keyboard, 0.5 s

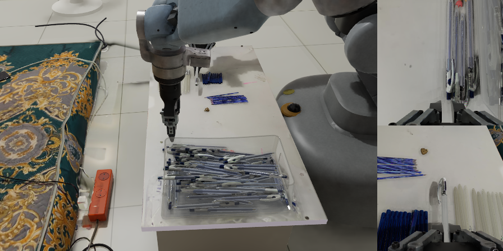R 21 587 992, -15 71 -69, -98 -17 3, 8. L -45 581 670, 0 100 0, -6 0 -100, 13. Camera 609, 0 63 78, 100 1 0

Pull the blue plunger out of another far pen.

R> f7 x4 L> d1 f13 x1
